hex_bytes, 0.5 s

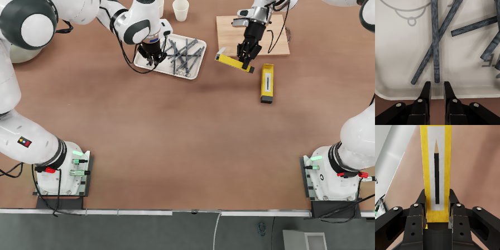R 219 914 605, -31 48 -82, -43 70 58, 30. L -164 992 672, -5 100 -6, 94 2 -33, 20. Camera 1028, -1 94 35, 100 1 0

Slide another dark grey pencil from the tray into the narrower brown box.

800800800800800800FF28017FC845811804807C63
